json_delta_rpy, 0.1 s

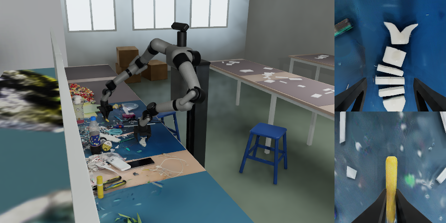R 466 -365 32, -1 8 -100, 99 15 0, 11. L 341 86 26, -8 -30 -95, -96 26 -1, 59. Base. Camera 907 1719 842, -39 -86 -34, -91 41 0

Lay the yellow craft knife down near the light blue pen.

{"right": {"position": {"x": -0.9, "y": -0.1, "z": -2.7}, "rotation": {"roll": 0.1, "pitch": 0.1, "yaw": 0.1}, "grip": 0.06}, "left": {"position": {"x": 0.4, "y": -0.7, "z": -2.8}, "grip": 0.67}}
